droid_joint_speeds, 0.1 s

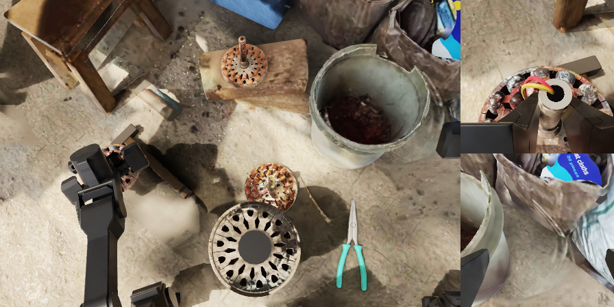R joints -1 70 74 -45 0 0, 351 -317 283, 76 -2 -65, -3 -100 0, 86. L joints 19 73 43 -14 -9 -8, 324 452 128, 61 38 -70, 52 -85 -1, 12. Camera 75 86 980, 30 8 -95, 2 -100 -8

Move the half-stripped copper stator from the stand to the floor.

[0.00, 0.00, 0.00, 0.00, 0.00, 0.00, 0.00, 0.53, 0.01, -0.62, 0.64, -0.20, -0.18, 1.00]
